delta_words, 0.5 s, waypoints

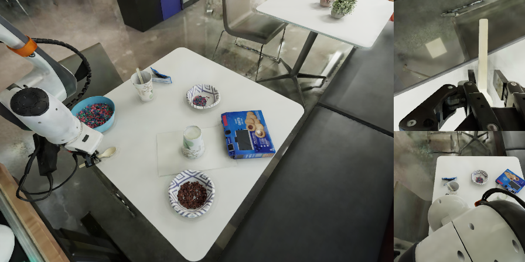R -375 632 326, -7 99 13, -44 -14 88, 29. Camera 650, -1 82 57, 100 1 0

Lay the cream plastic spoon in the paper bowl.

R right 1 down 2 near 1 tipaway 0 open 1
